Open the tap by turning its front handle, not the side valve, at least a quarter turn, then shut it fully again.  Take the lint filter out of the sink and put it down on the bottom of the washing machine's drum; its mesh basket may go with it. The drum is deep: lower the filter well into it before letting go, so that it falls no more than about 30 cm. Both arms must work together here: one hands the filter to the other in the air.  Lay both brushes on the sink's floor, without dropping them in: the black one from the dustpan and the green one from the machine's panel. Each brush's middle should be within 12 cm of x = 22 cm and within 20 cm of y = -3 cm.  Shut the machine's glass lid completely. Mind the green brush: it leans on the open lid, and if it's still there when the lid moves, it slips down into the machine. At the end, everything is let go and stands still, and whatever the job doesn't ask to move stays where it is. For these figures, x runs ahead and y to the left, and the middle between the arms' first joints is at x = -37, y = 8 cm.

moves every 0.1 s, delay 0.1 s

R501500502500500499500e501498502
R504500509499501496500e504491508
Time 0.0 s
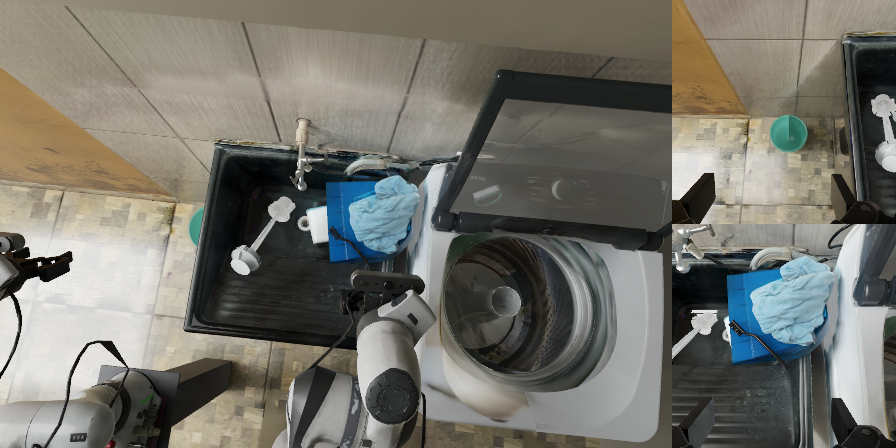C577 R521720266504589545600500490088e491669120 L351717285505588547599500490088e354671134

R508499519499501491500e509481517
R510497534499501485500e515470529
R507494550500500480500e519459543
R499494565501498478500e521451557
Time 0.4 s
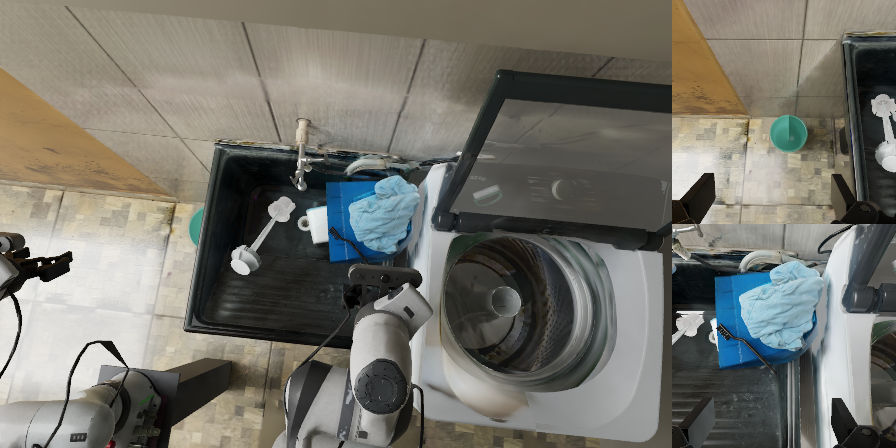C577 R524720272515588544599488489088e494665125 L351717285505588547599500490088e354671134

R485496579503494476500e521448570
R468500589504490477500e518448581
R449507594506485479500e514452590
R430515593506480482500e508458594
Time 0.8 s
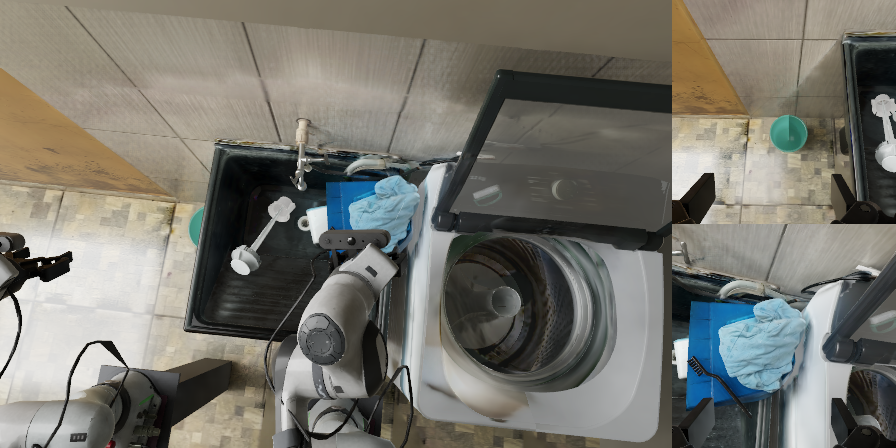C577 R517719293532580551593464497088e499653142 L351717285505588547599500490088e354671134

R415524586506477486500e503466594
R406531575505476490500e498475591
R404535561504476493500e494483583
R411535547503478496500e491490572
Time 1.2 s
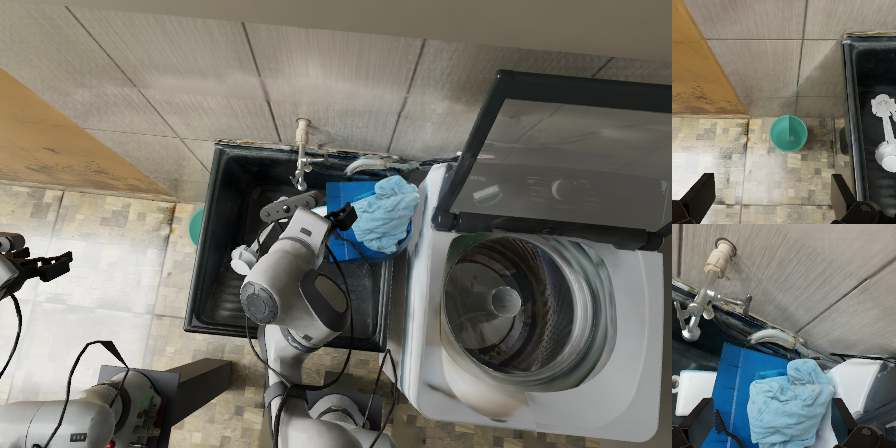C577 R491727314528572563586452517088e501644164 L351717285505588547599500490088e354671134

R425530534502481498500e491495558
R448521523502487500500e492498541
R471509515502493500500e495499524
R487500510502497500500
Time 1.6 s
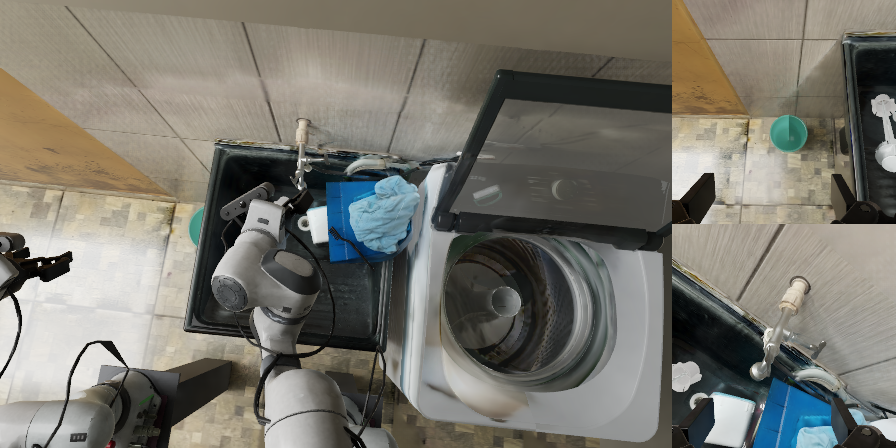C577 R472737321519572567582451530088e499642179 L351717285505588547599500490088e354671134

R494495507
R496494505
R497495504
R497496503
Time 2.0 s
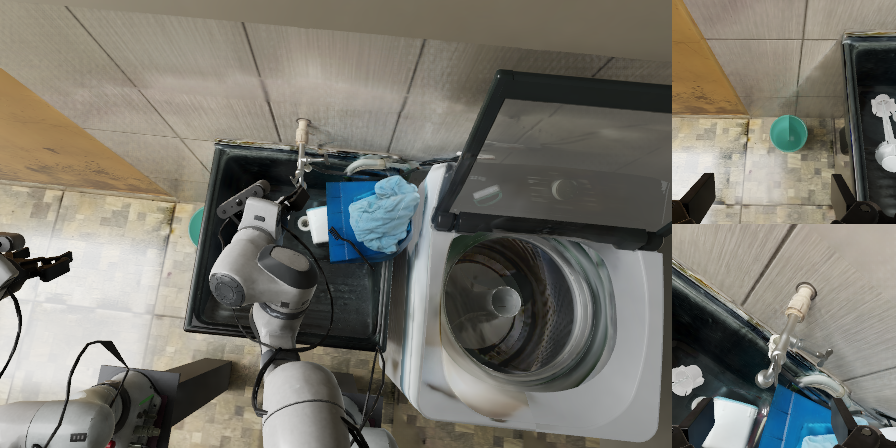C577 R471736322519571567581450530088e498642181 L351717285505588547599500490088e354671134

R497497502
R498498501
hold
hold
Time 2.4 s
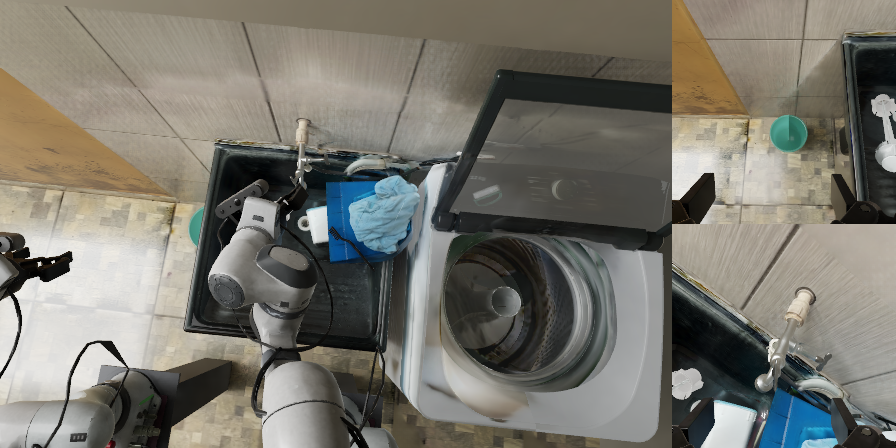C577 R471736323518571568581450530088e498642181 L351717285505588547599500490088e354671134

R502509509500500500460
R504517516500500500460
R506522521499500500460
R506521520499500501464
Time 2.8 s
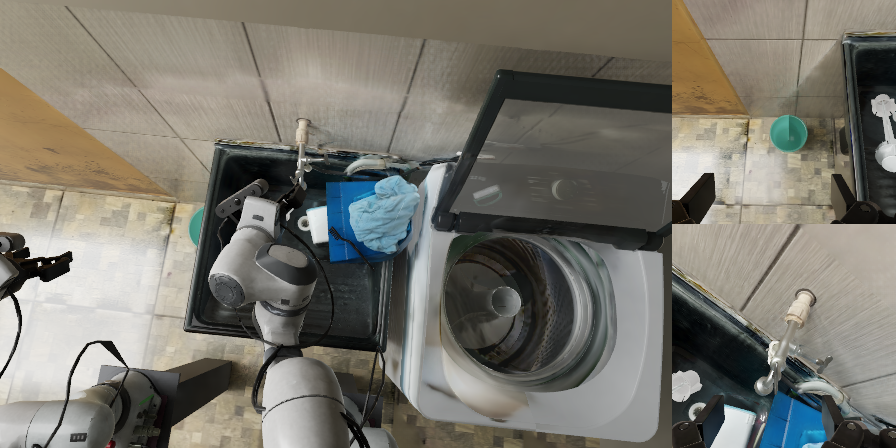C577 R471737324518570569581450530071e498642183 L351717285505588547599500490088e354671134

R506518519499500501474
R505514517500500501484
R505511515500500500494
R505509513
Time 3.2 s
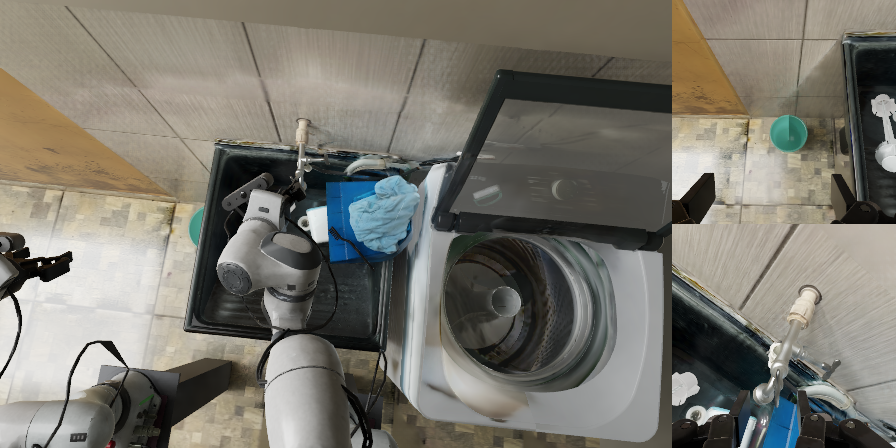C577 R472743330518571568581450530040e497643191 L351717285505588547599500490088e354671134

R504508512
R504507509
R504506509
R505506508
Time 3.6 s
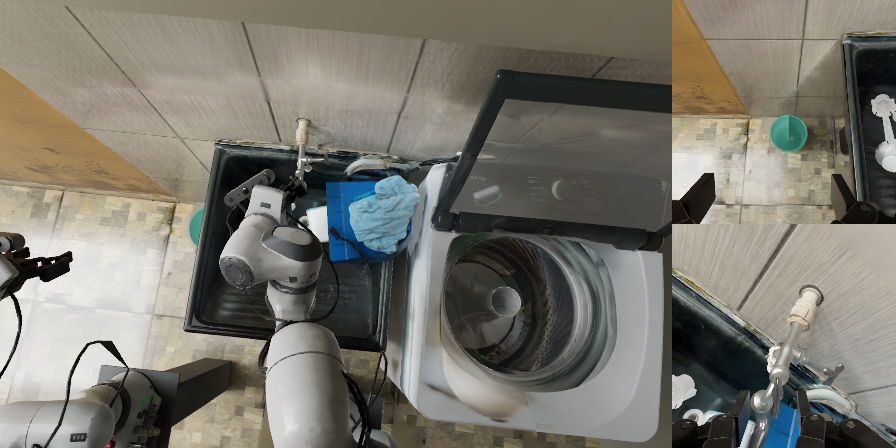C577 R472745332518571568581450530040e497644195 L351717285505588547599500490088e354671134

R505506508
R505505506500500501460
R504503505500500501460
R504501503500500500462
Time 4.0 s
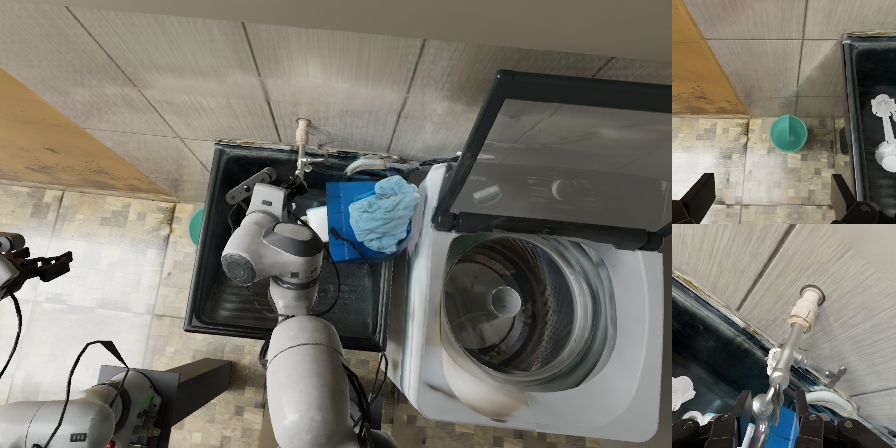C577 R473747333518571568581450530033e496644197 L351717285505588547599500490088e354671134

R504500502500500500472
R504499502500500500482
R502501500500500500492
R502501500500500500493
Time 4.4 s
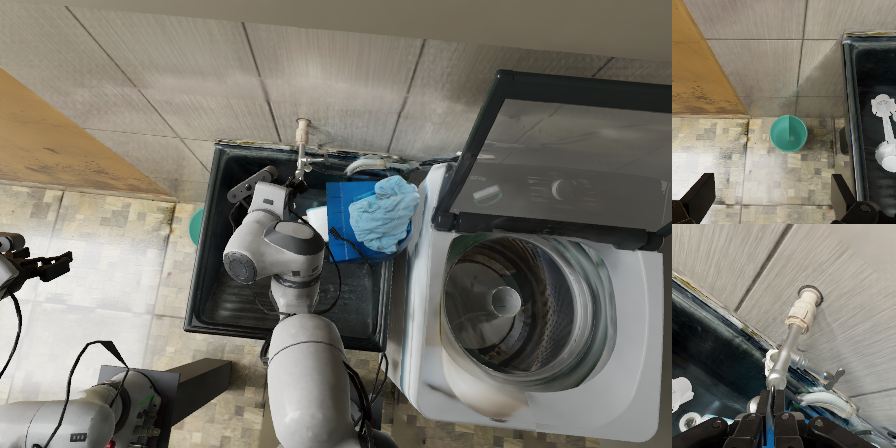C577 R473747334518570569581450530007e497644198 L351717285505588547599500490088e354671134

R502501500500500500493
R502501500500500500493
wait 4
R502501500496484485493
R502501500492468469493
R502501500488455456493
R502501500487449450493
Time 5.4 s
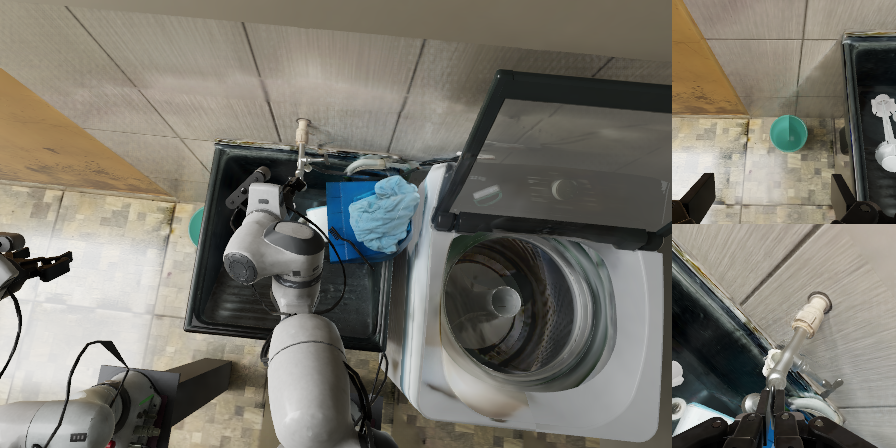C577 R473747334518570569559436550007e497644198 L351717285505588547599500490088e354671134

R502500500486448449493
R503500501490461461493
R503500501490460460493
R503499501489456456493
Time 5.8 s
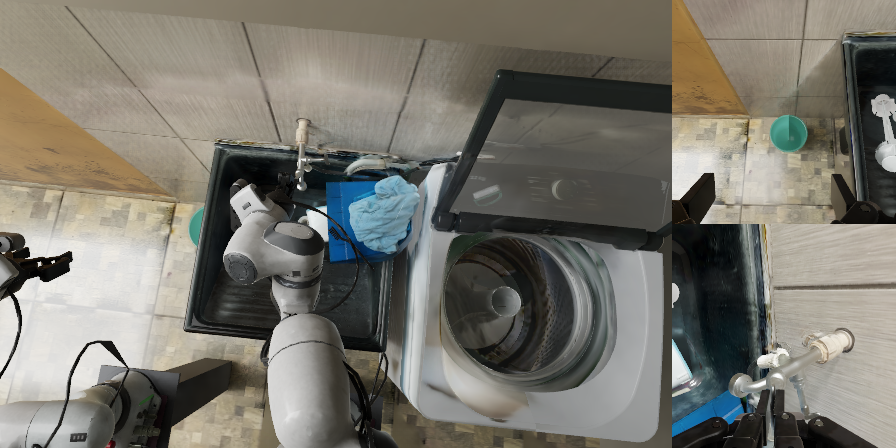C577 R473748333517570569499430572007e497644198 L351717285505588547599500490088e354671134

R503499502487450450493
R503499502487447448493
R503498502486446446493
R503498503490461461493
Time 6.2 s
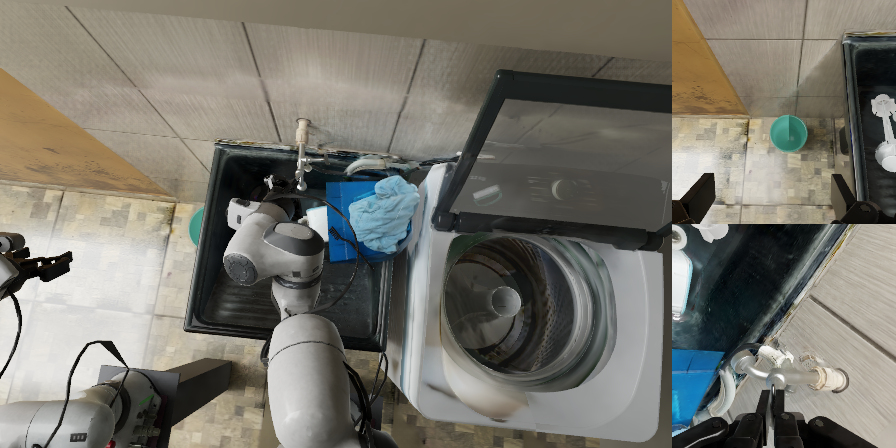C577 R473748333517571568434457561007e497644197 L351717285505588547599500490088e354671134

R502497503494477476493
R502497504497489488493
R502497504499495494493
R501497504500498497493
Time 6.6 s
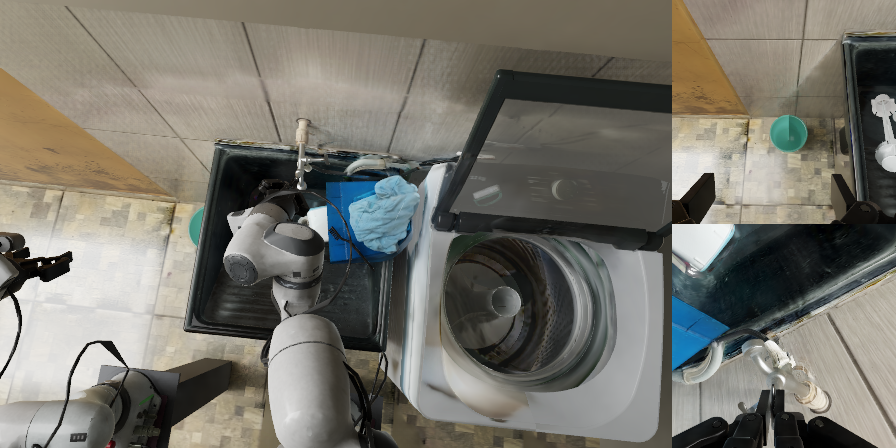C577 R473748333517571568416474548007e497644197 L351717285505588547599500490088e354671134

R501497504
R501497504
R501497504
R501497504
R501497504
R501497504
R501497504
R501497504
R501497504504516514493
R501497504508532530493
R502497504511545543493
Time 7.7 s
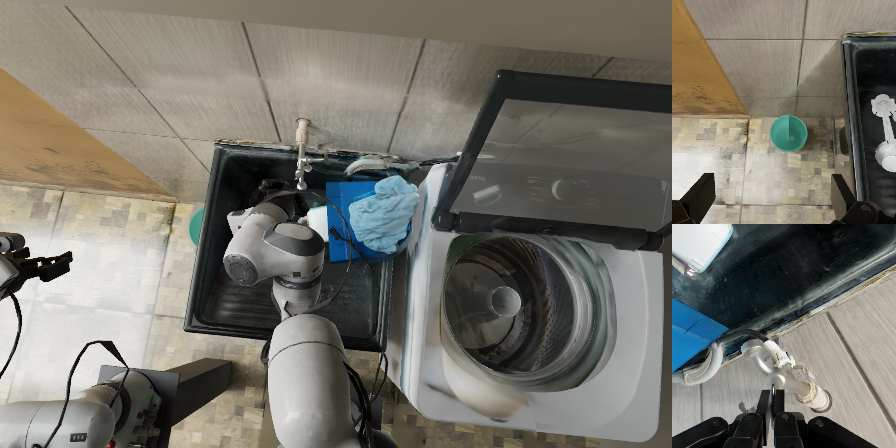C577 R473748333517571569425464556007e497644197 L351717285505588547599500490088e354671134

R502497503512551549493
R502498503513554552493
R503498503513555553493
R503498502513556554493
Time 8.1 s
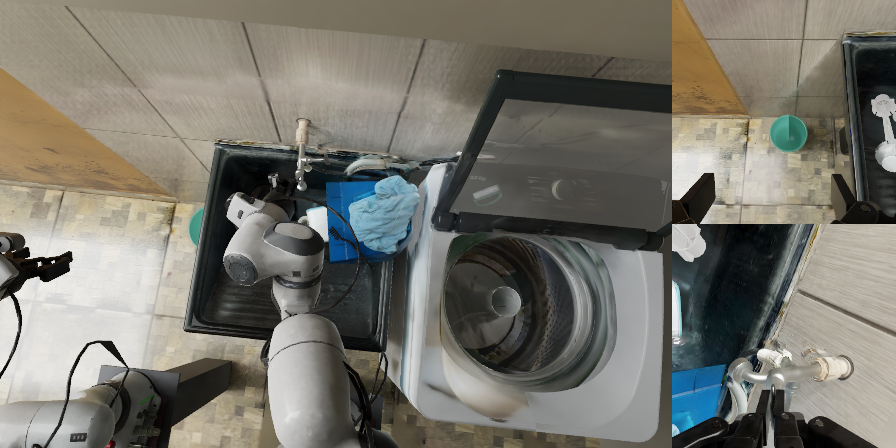C577 R473748333517570569478435572007e497644198 L351717285505588547599500490088e354671134

R503499502513555553493
R503499501509541539493
R503500501509539538493
R503500501509541540493
